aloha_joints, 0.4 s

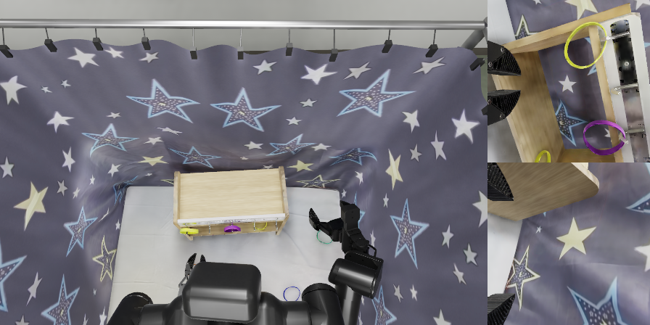R joints 23 -11 -31 -153 1 73 46, 362 -339 336, 77 21 -61, 24 -97 -3, 105. L joints 53 30 -27 -113 -12 -21 35, 198 128 215, 96 -17 -24, -21 -96 -18, 18. Camera 65 -43 1498, 37 -1 -93, -2 -100 0
[0.923, 0.530, -0.472, -1.978, -0.207, -0.364, 0.615, 0.17, 0.403, -0.192, -0.542, -2.672, 0.020, 1.268, 0.803, 1.00]

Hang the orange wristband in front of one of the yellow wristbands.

[1.017, 0.539, -0.409, -2.211, 0.119, 0.026, 0.461, 0.17, 0.403, -0.192, -0.542, -2.672, 0.020, 1.268, 0.803, 1.00]
